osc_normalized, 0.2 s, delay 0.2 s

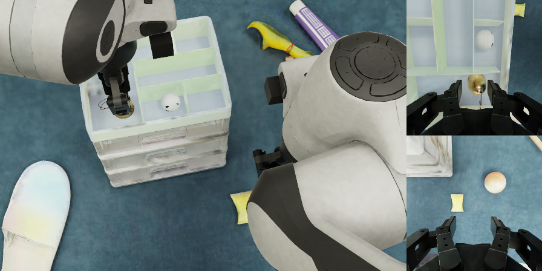R 328 -122 194, 14 2 -99, 15 -99 0, 53. L 439 122 232, -1 0 -100, -99 -16 1, 38. Camera 61 18 858, 44 -2 -90, -4 -100 0

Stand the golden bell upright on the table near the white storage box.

[0.000, -0.001, -0.002, 0.000, 0.000, 0.000, -0.23, 0.004, -0.002, 0.008, 0.000, 0.000, 0.000, 0.10]
